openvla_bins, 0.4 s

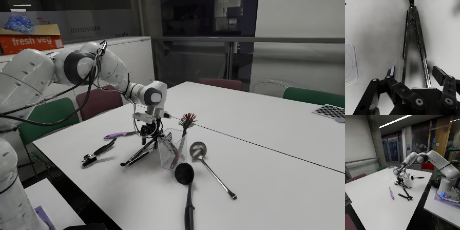R -123 168 1108, -18 98 12, -76 -21 61, 81. Camera 639, -6 -90 -42

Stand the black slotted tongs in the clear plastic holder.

128 128 128 127 129 129 118
